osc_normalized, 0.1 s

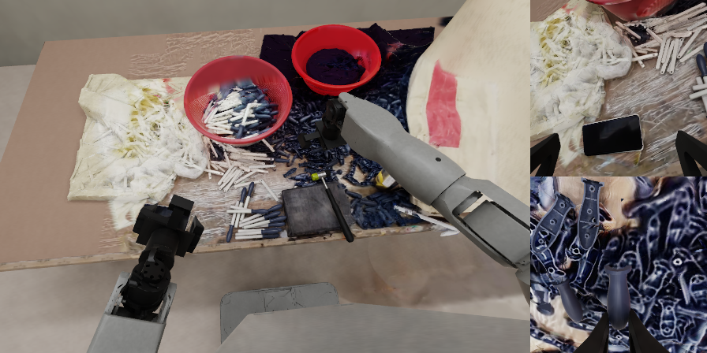R 606 -192 61, 3 1 -100, 98 22 4, 15. L 358 252 238, 77 0 -63, -33 -85 -41, 90. Base. Head -6 66. Camera 165 55 841, 41 -4 -91, -10 -100 0

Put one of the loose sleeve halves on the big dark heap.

[0.031, -0.052, -0.010, 0.003, 0.001, 0.017, 0.76, 0.000, 0.000, 0.000, 0.000, 0.000, 0.000, -0.98, 0.000, 0.000, 0.000, 0.000, 0.000]
